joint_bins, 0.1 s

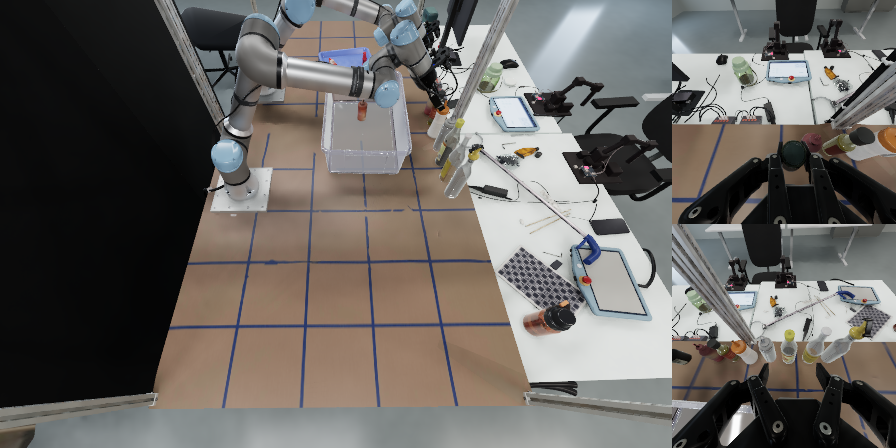R joints 92 -63 73 -140 -91 1, 823 -212 332, 64 0 -77, 1 -100 0, 75. L joints -92 -133 -64 -36 91 -2, 901 215 221, 62 0 -79, 0 -100 0, 31. Camera 436 -1116 995, -1 49 -87, 100 0 -1

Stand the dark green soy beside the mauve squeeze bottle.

128 128 128 128 128 128 219 128 123 130 131 128 128 1
